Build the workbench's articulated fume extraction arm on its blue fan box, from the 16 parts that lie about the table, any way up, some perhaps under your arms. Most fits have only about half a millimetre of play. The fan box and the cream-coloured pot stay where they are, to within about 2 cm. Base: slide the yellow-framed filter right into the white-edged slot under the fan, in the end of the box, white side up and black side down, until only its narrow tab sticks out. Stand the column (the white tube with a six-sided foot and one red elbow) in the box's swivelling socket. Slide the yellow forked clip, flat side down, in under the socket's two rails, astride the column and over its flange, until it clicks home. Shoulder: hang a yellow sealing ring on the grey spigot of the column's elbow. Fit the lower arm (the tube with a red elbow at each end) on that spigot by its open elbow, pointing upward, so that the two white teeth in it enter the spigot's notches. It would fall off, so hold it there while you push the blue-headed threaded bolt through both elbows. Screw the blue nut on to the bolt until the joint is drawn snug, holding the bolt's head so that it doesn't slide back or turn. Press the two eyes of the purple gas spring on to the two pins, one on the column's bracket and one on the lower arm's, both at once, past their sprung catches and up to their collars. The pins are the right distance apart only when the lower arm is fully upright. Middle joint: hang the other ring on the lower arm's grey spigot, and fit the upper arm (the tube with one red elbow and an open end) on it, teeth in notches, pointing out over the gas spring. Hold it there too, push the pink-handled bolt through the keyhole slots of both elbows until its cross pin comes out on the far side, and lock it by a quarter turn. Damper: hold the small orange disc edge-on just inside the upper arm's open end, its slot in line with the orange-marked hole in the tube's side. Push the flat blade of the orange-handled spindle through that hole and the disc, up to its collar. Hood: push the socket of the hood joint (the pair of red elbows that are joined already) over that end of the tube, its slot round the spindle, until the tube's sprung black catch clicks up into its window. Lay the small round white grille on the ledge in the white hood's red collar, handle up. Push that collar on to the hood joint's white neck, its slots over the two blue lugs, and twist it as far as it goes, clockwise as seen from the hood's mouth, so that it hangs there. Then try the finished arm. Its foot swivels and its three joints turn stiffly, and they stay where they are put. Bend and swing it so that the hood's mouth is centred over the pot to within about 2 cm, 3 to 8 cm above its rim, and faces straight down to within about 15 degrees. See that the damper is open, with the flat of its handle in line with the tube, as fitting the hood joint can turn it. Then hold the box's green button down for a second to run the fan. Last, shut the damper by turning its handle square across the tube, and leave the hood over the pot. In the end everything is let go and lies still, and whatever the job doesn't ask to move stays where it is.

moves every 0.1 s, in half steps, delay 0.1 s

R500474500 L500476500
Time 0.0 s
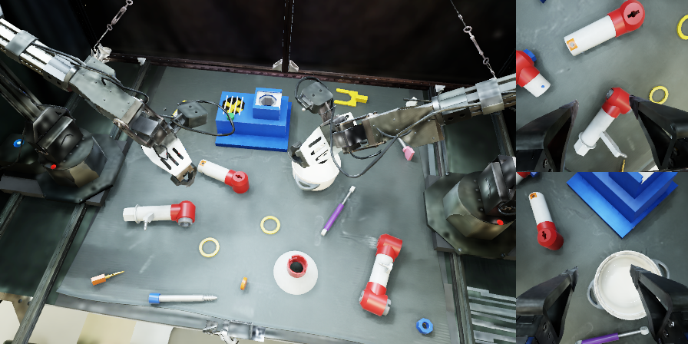C558 R524666369454577544576509564063 L458671354522597509564493424062

R500448500 L500454500
R509412486501496498500 L496418494501508498500
R520390473502490494500 L491396488501516496500
R548398445501480485500 L467394480505538498500
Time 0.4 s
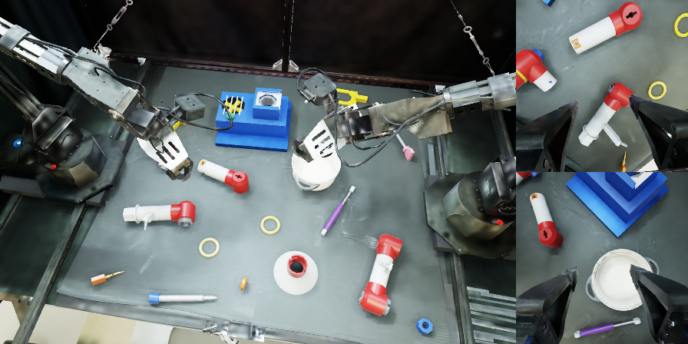C558 R528656368457579544575505565063 L456661355520597510561495421062

R567412420499472478500 L445402476509556499500
R582428409496464475500 L432410477509566499500
R589438407492460474500 L426414482509566499500
R595444409490456475500 L426420492509564499500
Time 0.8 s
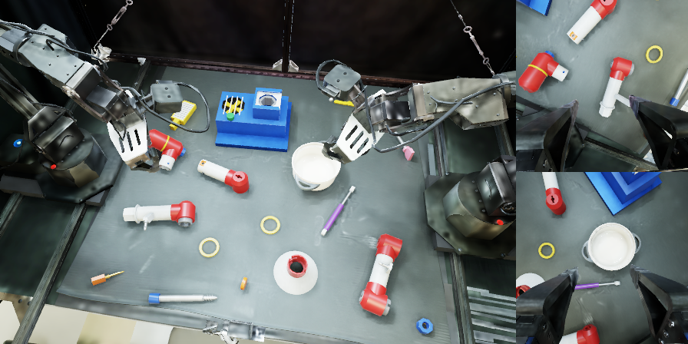C558 R540645356462585536563495577063 L446648352522597508531501405062

R600448411488452474500 L426426499509562499500
R602454413488448474500 L437438505507552498500
R604458419487446476500 L447450506507544498500
R593464432488450481500 L459460507505534498500
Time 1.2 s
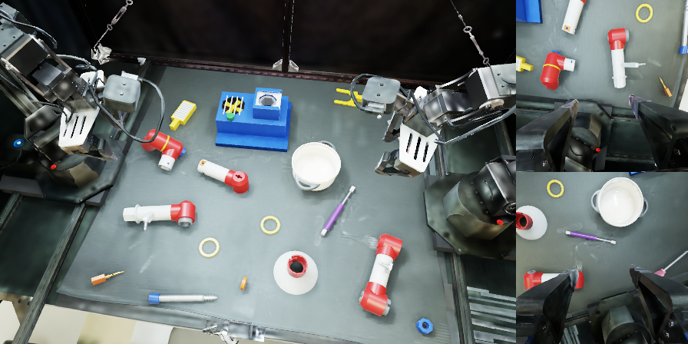C558 R559637341469593520536492593063 L432637352523597506494507400062

R580470444489456483500 L468466505503528497500
R563476457490464488500 L484476503501516498500
R548480466493468491500 L496486499499506497500
R525484479495480496500 L503490497
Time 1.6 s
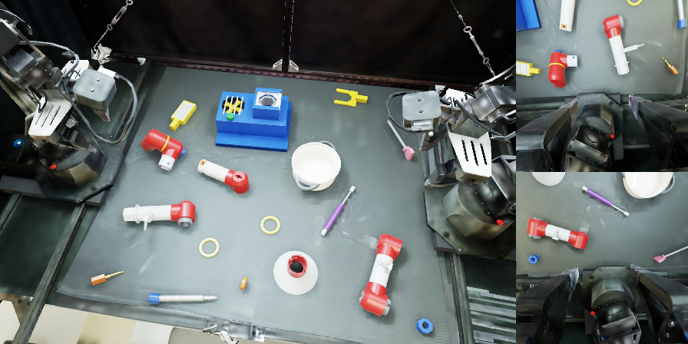C558 R574633333476597508511495599063 L427633353524597504478510403062

R509490486496490499500 L504490495
R497492490 L504492495
R494492494 L504492495
R494492494 L503494497
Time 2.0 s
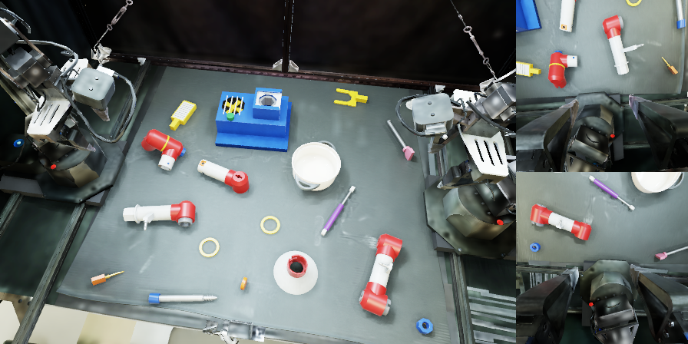C558 R576632331477597505506496600063 L427632353525597504478509403062

R494492494 L503496497
R495496496
R497498497
hold
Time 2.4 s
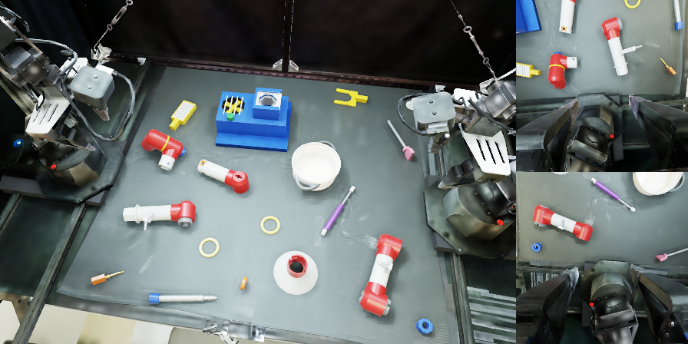C558 R576631331476597504505497600063 L427632353526597503478509403062

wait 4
R483502505499500504500 L517502500497500497500
R468504505495500509500 L534502500493500495500
R444504518492502516500 L560504505489496490500
R431504530491504520500 L576504508485494484500
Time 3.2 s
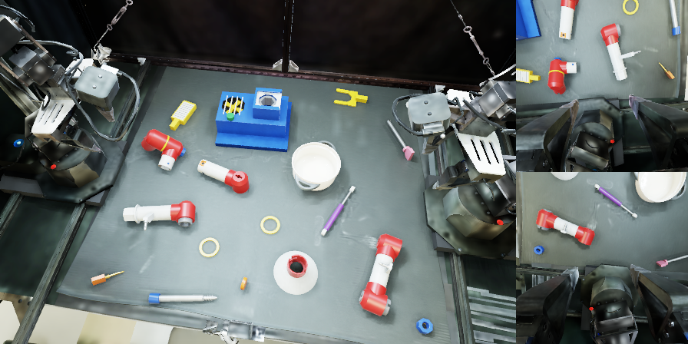C558 R572632331473596502503499600063 L431632353528596501477507403062

R422502546493508525500 L589502519485492477500
R420502556494510528500 L593502530485492476500
R423498570498512529500 L592502544490490475500
R430498581500514530500 L589502554492490474500
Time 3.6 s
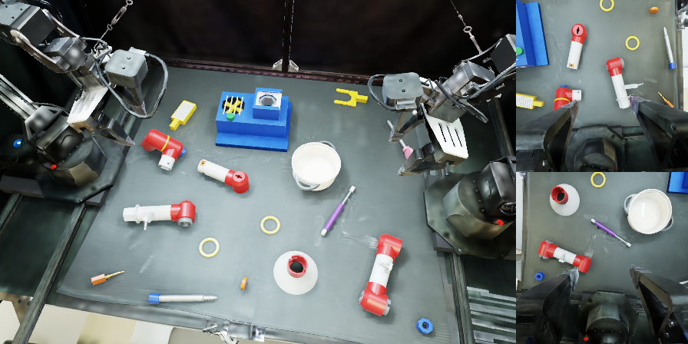C558 R558631338458591500505503600063 L447631356542591494482501402062

R445498582503514527500 L577498558496490475500
R456498580504514523500 L564498557497490478500
R471498562504512518500 L546500549500490483500
R483500551503510514500 L532500539500492487500
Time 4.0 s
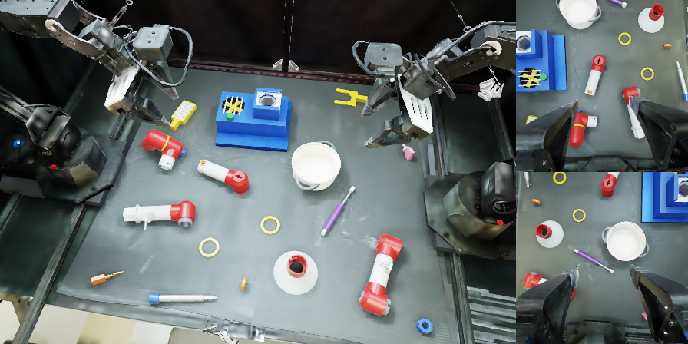C558 R548629353445583506512501599063 L461630365555583495488502401062

R494502530502506507500 L515504523500496494500
R500504513 L505506510
R503504503 L499506504
R502504501 L495508502
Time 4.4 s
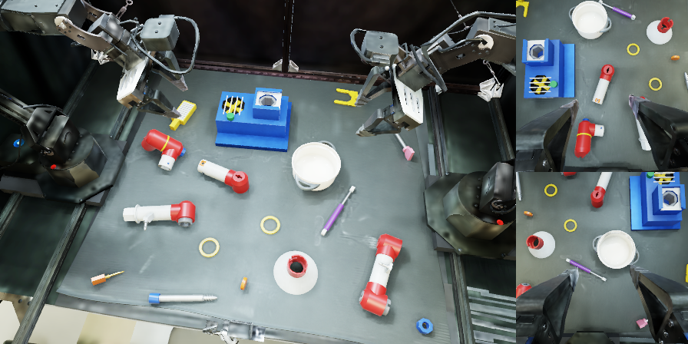C558 R546629358441581509514500599063 L465629369559580496490503400062

R502504501 L495506502
R502504501 L495506502
R504504499 L497506501
hold
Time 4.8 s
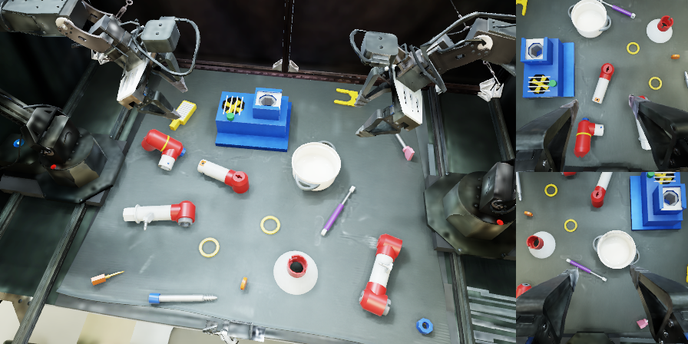C558 R546630357441581508514500599063 L464630369559581496490502401062

hold
hold
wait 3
R514502516499502496500 L494502517501498504500
R525504530500504489500 L487506536503496510500
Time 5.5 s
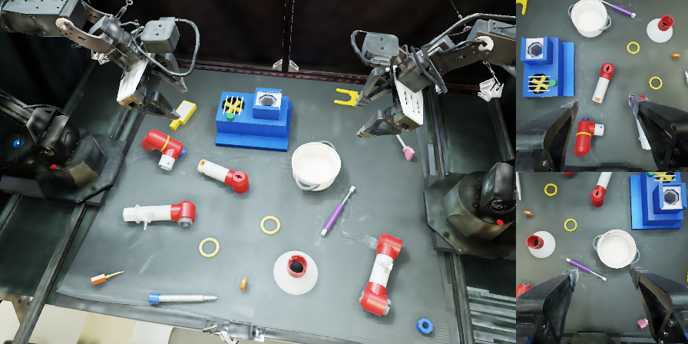C558 R547630358442581508515500599063 L464630370558581496490503401062

R544508548497506484500 L476506555503494516500
R554506556495506479500 L470504566502492518500
R564502557491506478500 L464498570499492519500
R570498553489506479500 L460496569497492520500
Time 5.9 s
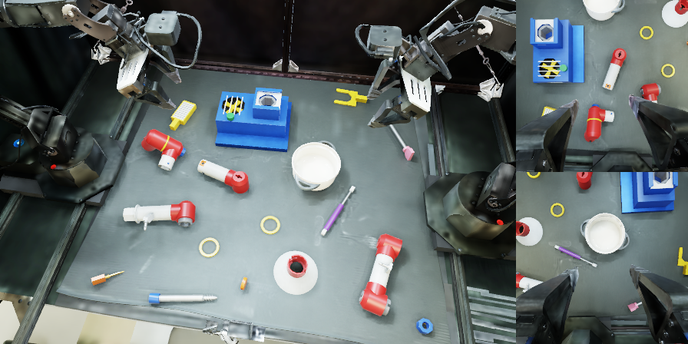C558 R555632366451587509518500598063 L459632379550586500493504400062

R573494546487504483500 L456494563495494519500
R573490539484502486500 L454494558493494519500
R572488530483502488500 L450490550490496516500
R570486525482502491500 L450490544488498515500
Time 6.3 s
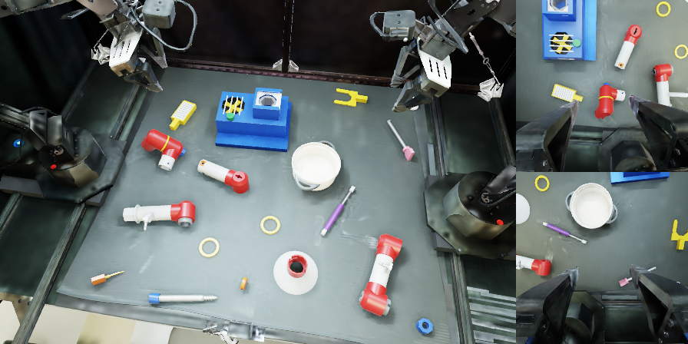C558 R569632374461592503520506598063 L450633391539592500495502400062

R560486517485500495500 L452486538487500512500
R552486510484498496500 L455484530486500510500
R537486505487498500500 L462484522487500506500
R526488503491498501500 L468484518489502502500
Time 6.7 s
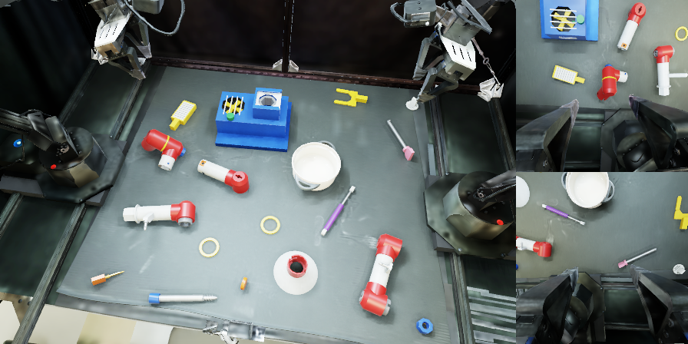C558 R580631377465593494521514597063 L441631398532595493496494400062

R512490502 L477486511491502501500
R502492501 L483488507491502501500
R498492499 L495490502
R496494499 L500492500
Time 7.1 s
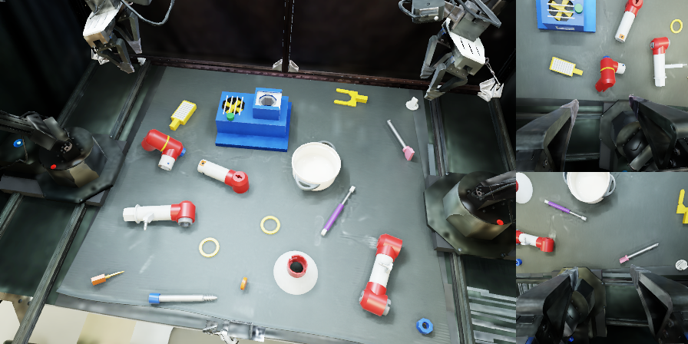C558 R583630377465593492521516596063 L436630400530595488495489401062

R498494499 L503494499
R497494501 L504494499
R497496501 L504494499
L504494499
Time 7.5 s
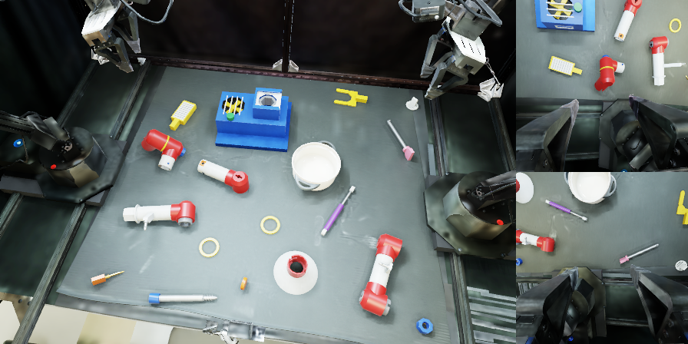C558 R583629377465593492521516596063 L436630400530595488495489401062

L504494499
L502496501
hold
hold
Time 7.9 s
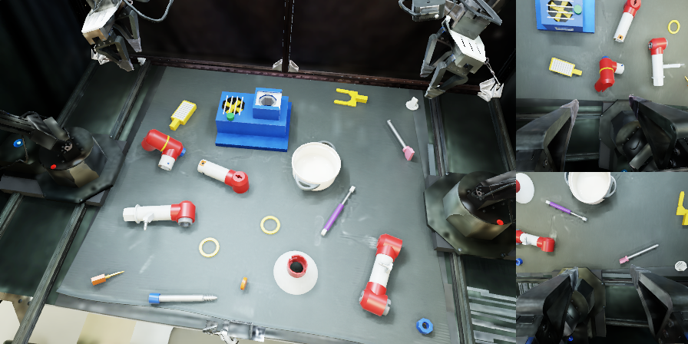C558 R582629377464593492520517596063 L437629400531594487494488401062

hold
L500518506501486504470
L502538513500472511470
L501568520501454520483
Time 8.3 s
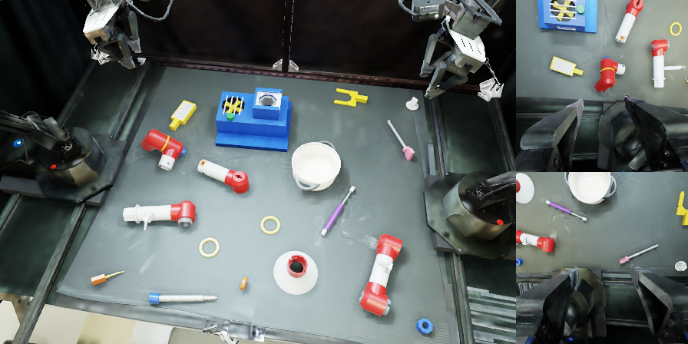C558 R582629377464593492520517596063 L437630401530595489500489401042

L500586523504444525500
L497600525510438525500
L496606528515436523500
L495610526522436516500
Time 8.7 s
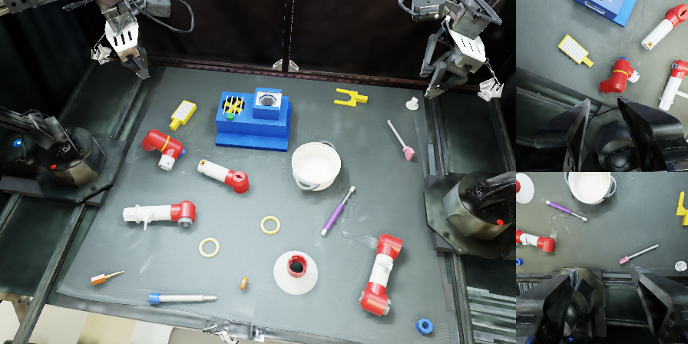C558 R582629377464593492520517596063 L437644406520598501538493408033

L496610524526436511500
L498604516526444503500
L502598511529450498500
L504592501525458490500
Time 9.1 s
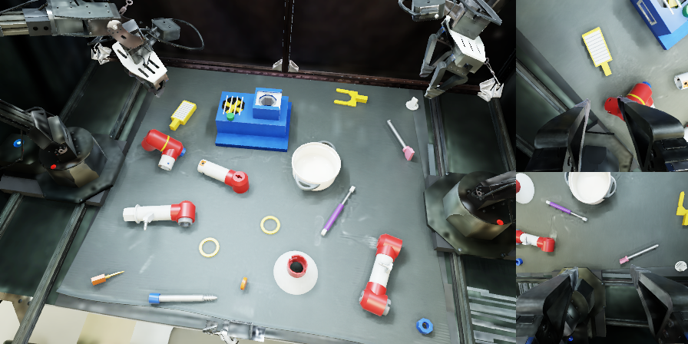C558 R582629377464593492520517596063 L438662409511597520573506432033

L506588494523466485500
L503576486517476483500
L501566481512482483500
L500548483509490488500
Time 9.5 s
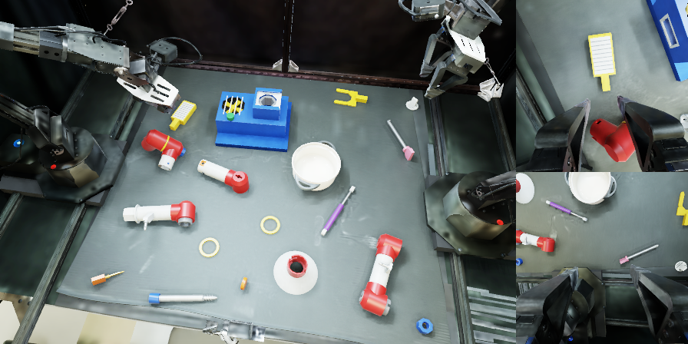C558 R582629377464593492520517596063 L441677408515593535589503454033

L497538484505496491500
L493524491
L491514495
L490508498
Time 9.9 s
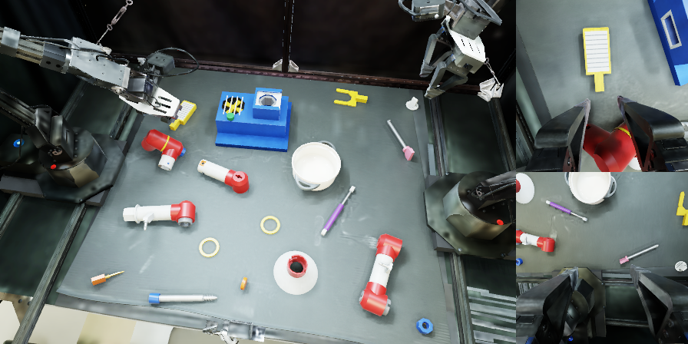C558 R582629377464593492520517596063 L441681406519591537590499457033

L492506499
L492506497
L490506498
L492506497
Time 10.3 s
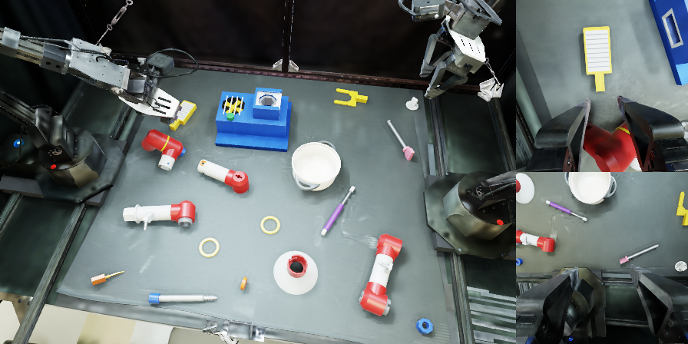C558 R582629377464593492520517596063 L441682406518591537590500456033

L496502499
hold
hold
hold
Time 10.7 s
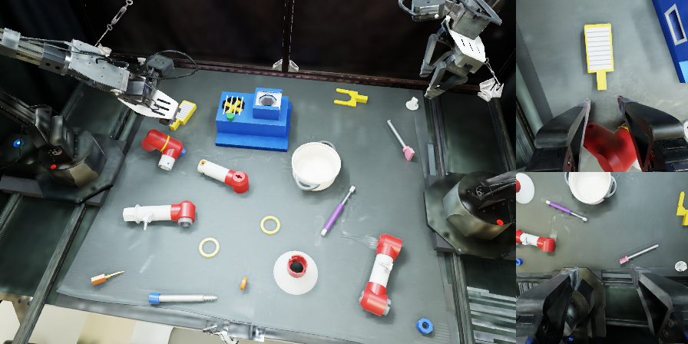C558 R582629377464593492520517596063 L440682405518591537590501456033

L504516508
L507532515
L503528514
L502526513
L502528513
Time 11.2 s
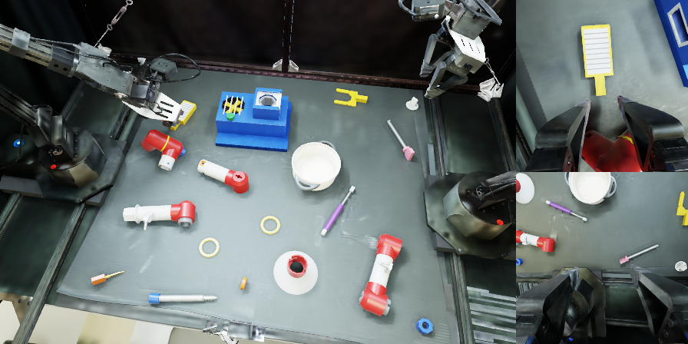C558 R582629377464593492520517596063 L442686407519591537589500455033

L502522511
L500520511
L500518511
L498518510
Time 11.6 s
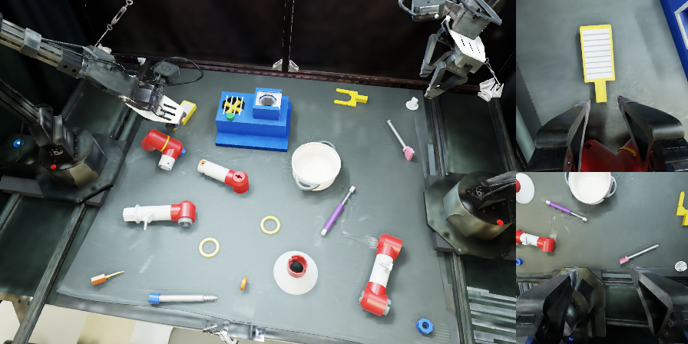C558 R582629377464593492520517596063 L442690408519591537589500455033

L499514508
L497514508
L497512508
L497510508
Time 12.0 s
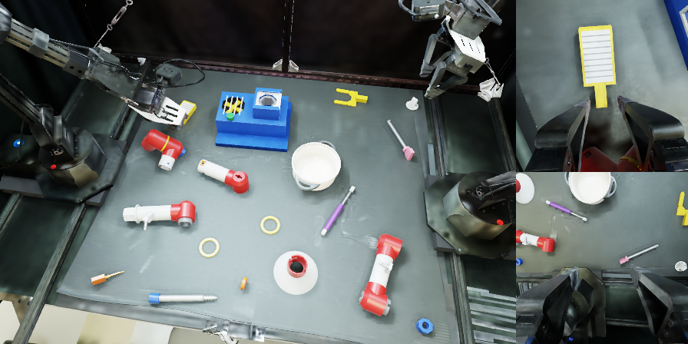C558 R582629377464593492520517596063 L443692409519591537589500455033

L498510506
L498510506
L498508506
L496504505
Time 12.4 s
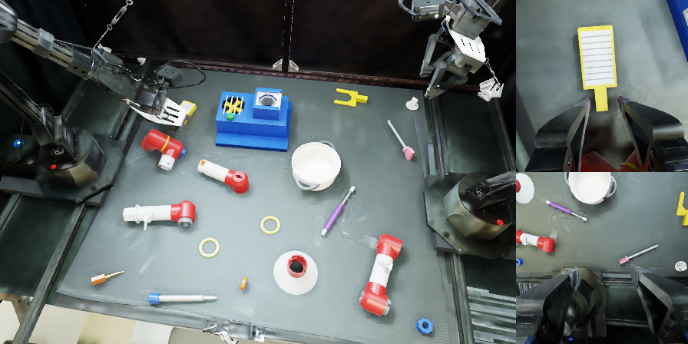C558 R582629377464593492520517596063 L443694410519591537589500455033

L494504504
L497502503
L495502502
L495502502
L497502501
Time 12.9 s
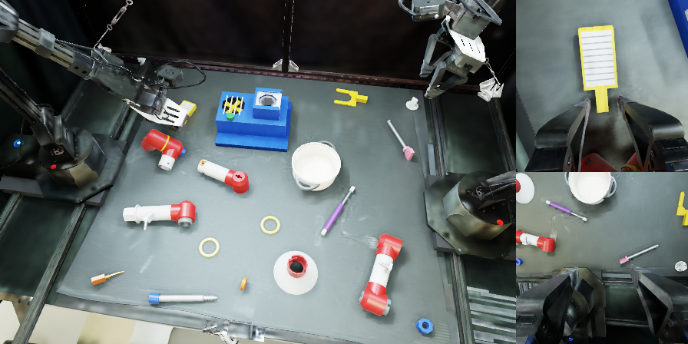C558 R582629377464593492520517596063 L443694410519591537589500455033

hold
hold
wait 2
L502500501500500500467
L500500500500500500467
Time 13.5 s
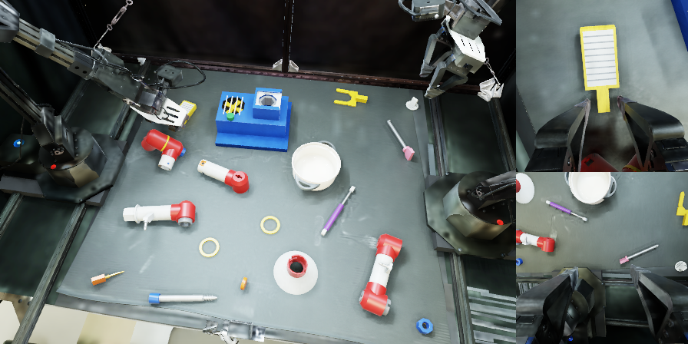C558 R582629377464593492520517596063 L443694410518591537590500456026

L500500500500500500482
L502498501500500500488
L502498501501500498488
L500500500501500498488
hold
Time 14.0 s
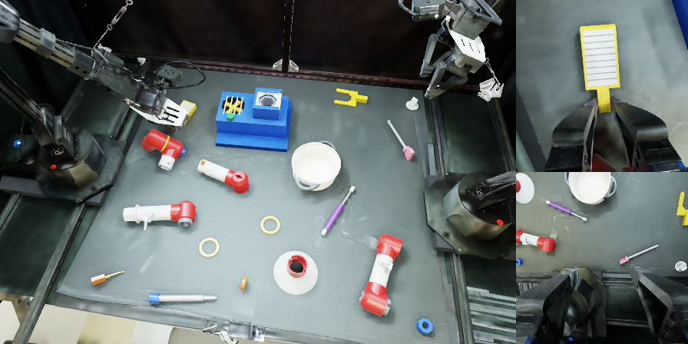C558 R582629377464593492520517596063 L443694410518591537590500456013

hold
hold
hold
hold
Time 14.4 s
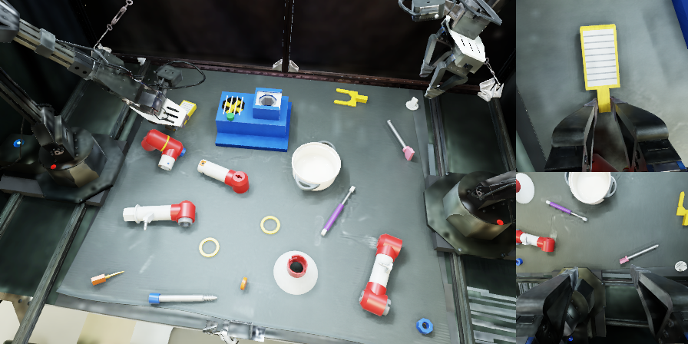C558 R582629377464593492520517596063 L443694410518591537590500456013

hold
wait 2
L502486501
L500476500
L502452501
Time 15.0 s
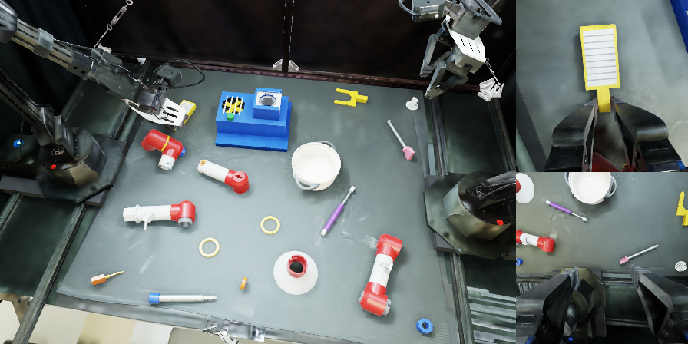C558 R582629377464593492520517596063 L442693410518591537590500456013

L504434501500500500490
L509452503496520501490
L512478502493536502490
L514494509494544498490
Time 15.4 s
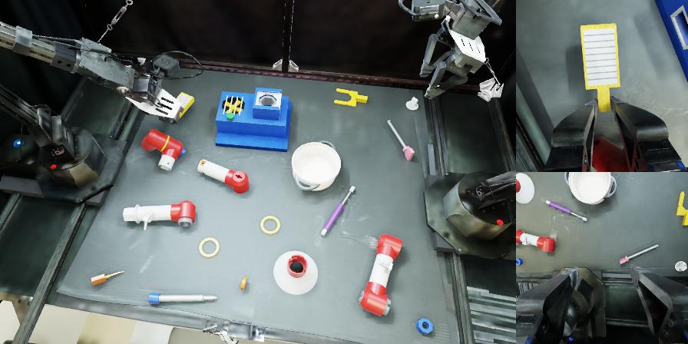C558 R582629377464593492520517596063 L441686410519592535585502447013

L516498514498544495490
L512502515499540496490
L505506510498538499490
L502508505496534501490
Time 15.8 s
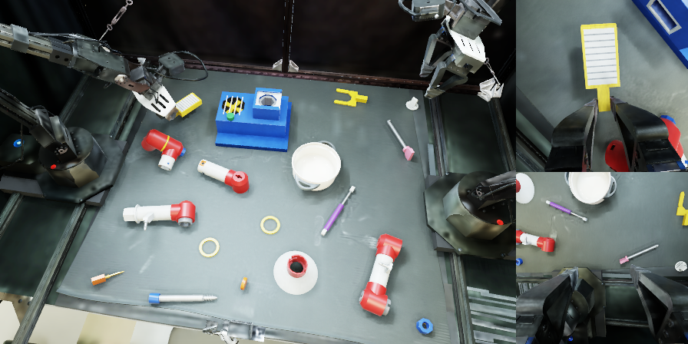C558 R582629377464593492520517596063 L442686412529592526563502423013

L502508505495530502490
L504508506496526501490
L510504508496526499490
L514500509498526495490
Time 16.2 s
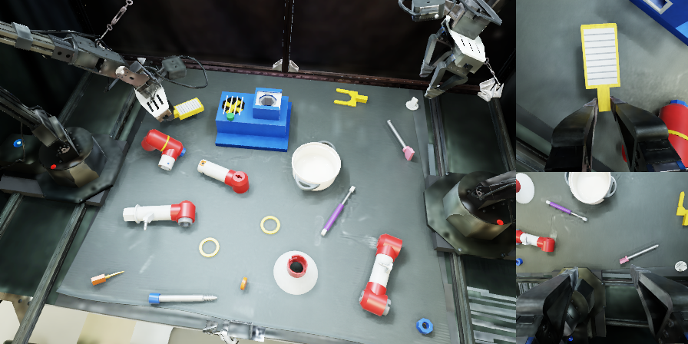C558 R582629377464593492520517596063 L441688413531593519548502412013

L515500512498526495490
L518498515498526493490
L519496518499526491490
L520496520501530492490
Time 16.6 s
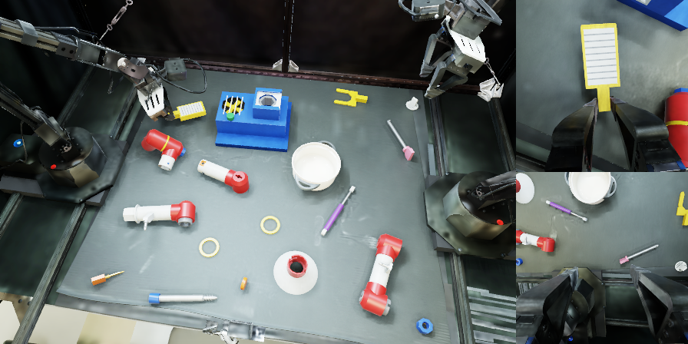C558 R582629377464593492520517596063 L442688414535593511530501405013

L518496519500532494490
L517498519499538496490
L515500518499542497490
L522500516498540495490
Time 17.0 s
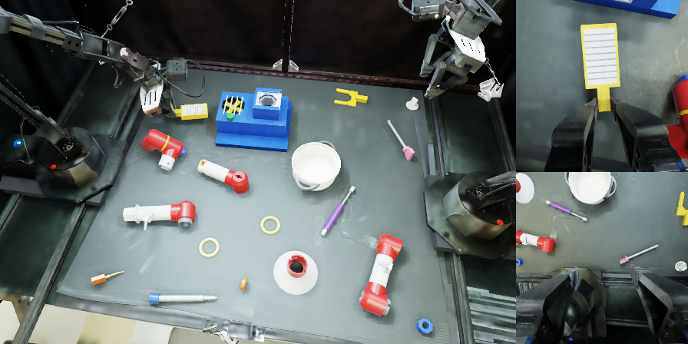C558 R582629377464593492520517596063 L444689417538592501502501400013

L531498513498538493490
L542496509498522493490
L545496504499508496490
L537496503
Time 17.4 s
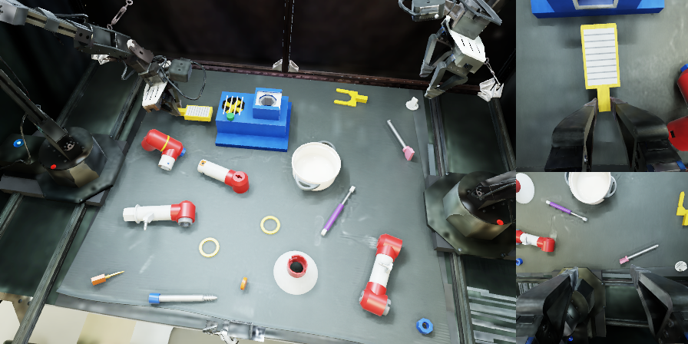C558 R582629377464593492520517596063 L448689418540592494486500401013

L525496501
L516494504
L511496504
L511496504
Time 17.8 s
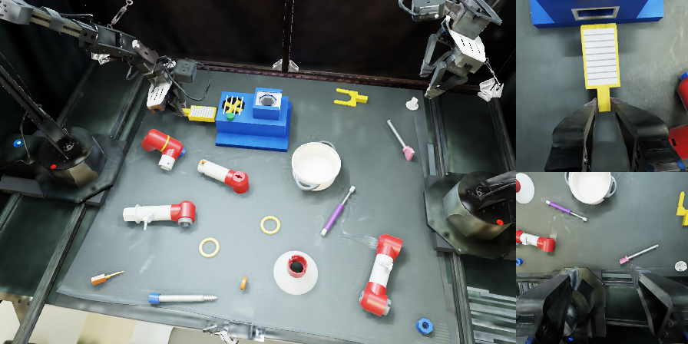C558 R582629377464593492520517596063 L449690418540592494486500401013

L511496504
L510496502
L506498500
hold
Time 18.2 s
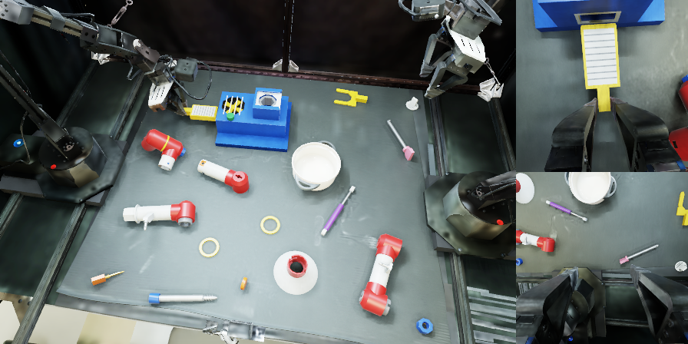C558 R582629377464593492520517596063 L451689418541591494486500401013

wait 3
L503498499
L506498500
L509498499
L507500498
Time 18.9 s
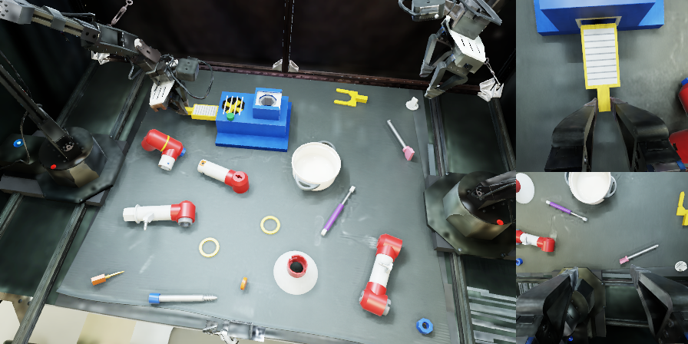C558 R582629377464593492520517596063 L452689418541591494486500401013

L507500498
L504500499
L506500500
L507500498
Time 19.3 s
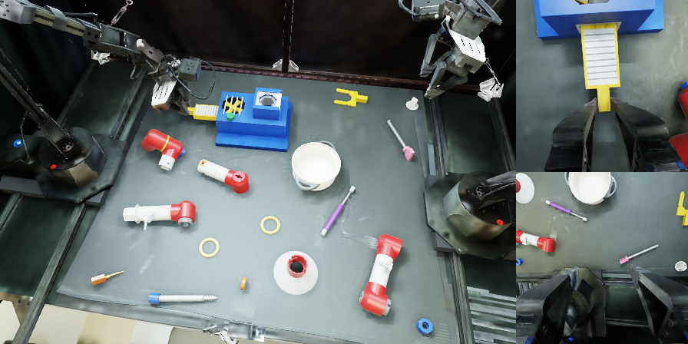C558 R582629377464593492520517596063 L453689418541591494485500401013

L509500499
L510500497
L507498498
L504498499
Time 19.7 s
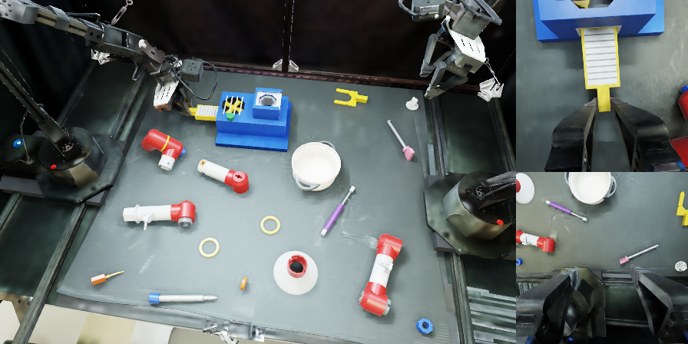C558 R582629377464593492520517596063 L454689417541591494486500401013

hold
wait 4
L509498499
L518498498
L524498498
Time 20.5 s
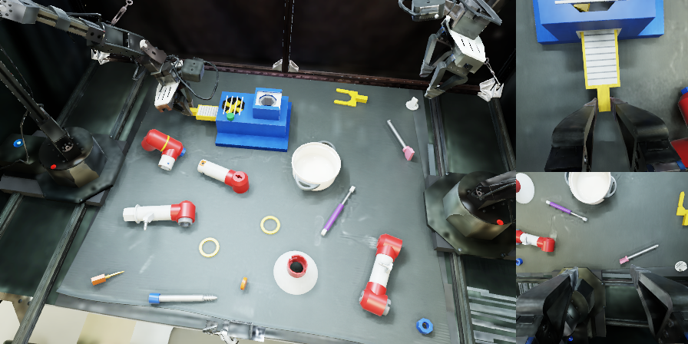C558 R582629377464593492520517596063 L455689417541591494486500401013

L524500498
L524500498
L524500498
L524500498
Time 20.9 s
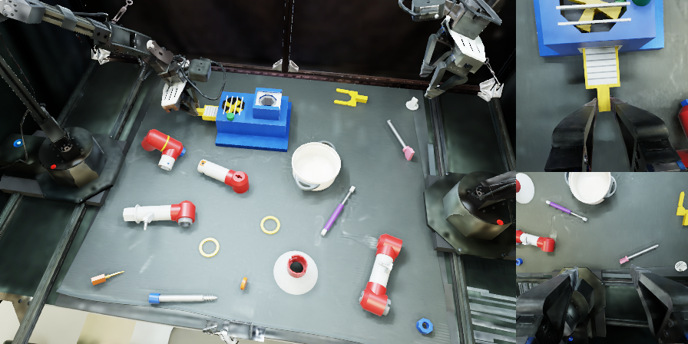C558 R582629377464593492520517596063 L459689417541591494486500401013

L522500497
L524500498
L524500498
L527498497
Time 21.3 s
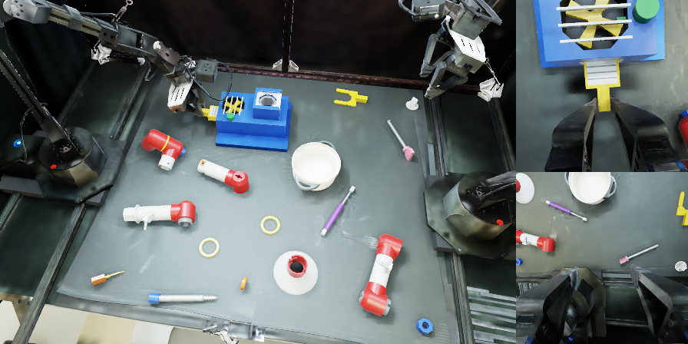C558 R582629377464593492520517596063 L464689416541591494486500401013

L524500498
L515500499
L515500499
L513498498
